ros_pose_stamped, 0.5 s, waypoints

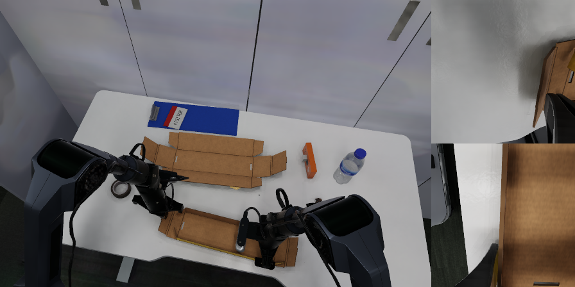R 262 -109 15, 0 9 -100, 100 1 0, 94. L 280 191 63, -11 -12 -99, -4 -99 13, 0. Camera 17 -16 958, 51 10 -85, 19 -98 0
right_pose: {position: {x: 0.2617, y: -0.1093, z: 0.0148}, orientation: {x: -0.703, y: -0.710, z: -0.031, w: 0.031}}
right_gripper: {position: 0.0942}
left_pose: {position: {x: 0.2803, y: 0.1911, z: 0.0628}, orientation: {x: 0.996, y: -0.025, z: -0.055, w: 0.064}}
left_gripper: {position: 0.0000}

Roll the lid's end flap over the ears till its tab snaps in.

right_gripper: {position: 0.0929}
left_pose: {position: {x: 0.2811, y: 0.2240, z: 0.0422}, orientation: {x: 0.966, y: -0.050, z: -0.107, w: 0.228}}
